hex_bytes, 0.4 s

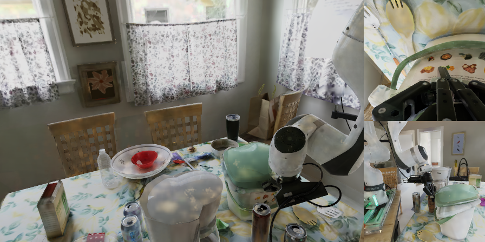R 311 550 671, 20 84 50, -96 27 -6, 0. Camera 710, -2 37 93, 100 7 0

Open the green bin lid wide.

5EF7335006B7856797FFF
